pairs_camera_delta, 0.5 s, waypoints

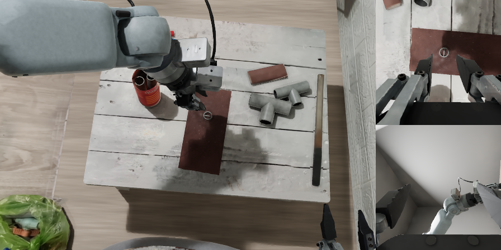R 253 139 709, -17 -99 1, -30 7 95, 85. L 35 -52 951, 36 29 88, -9 96 -28, 31. Camera 1239, 0 -30 -95

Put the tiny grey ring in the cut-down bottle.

R: position x=+0 y=+0 z=+0 grip=+1 | L: position x=+4 y=+16 z=+37 rotation rx=-0.6 ry=-4.5 rz=+1.6 grip=+1
